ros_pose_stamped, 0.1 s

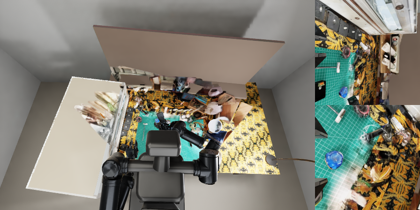R 385 7 91, 55 26 -80, 42 -91 0, 64. L 198 203 142, 93 0 -37, 0 -100 0, 20. Camera -46 25 1405, 41 0 -91, 3 -100 1
right_pose: {position: {x: 0.3854, y: 0.0069, z: 0.0909}, orientation: {x: -0.925, y: -0.205, z: -0.312, w: 0.071}}
right_gripper: {position: 0.0638}
left_pose: {position: {x: 0.1978, y: 0.2026, z: 0.1419}, orientation: {x: 0.829, y: 0.002, z: 0.559, w: 0.002}}
left_gripper: {position: 0.0197}

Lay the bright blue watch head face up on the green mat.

right_pose: {position: {x: 0.3615, y: -0.0032, z: 0.1006}, orientation: {x: -0.925, y: -0.206, z: -0.310, w: 0.070}}
right_gripper: {position: 0.0655}
left_pose: {position: {x: 0.1976, y: 0.2025, z: 0.1418}, orientation: {x: 0.829, y: 0.002, z: 0.559, w: 0.002}}
left_gripper: {position: 0.0203}
